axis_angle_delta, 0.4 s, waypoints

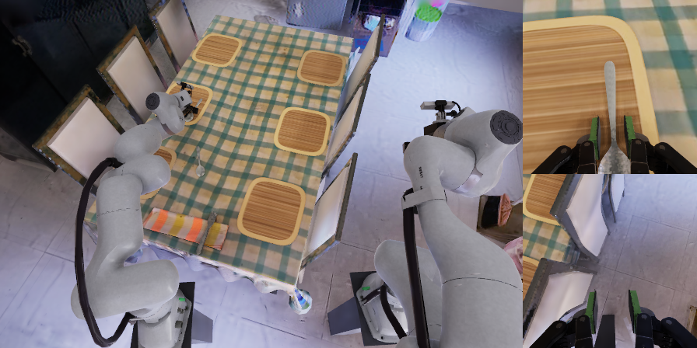R 347 -441 389, 48 0 -88, -1 -100 0, 39. L 911 342 18, 59 -27 -76, -41 -91 0, 30. Camera -157 43 1134, 51 -2 -86, -5 -100 -1

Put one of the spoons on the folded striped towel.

right position: 0.0 0.0 0.0; gripper: 4.0
left position: 0.1 -0.2 0.0; rotation: 0.47 0.21 0.86 1.7; gripper: 3.0
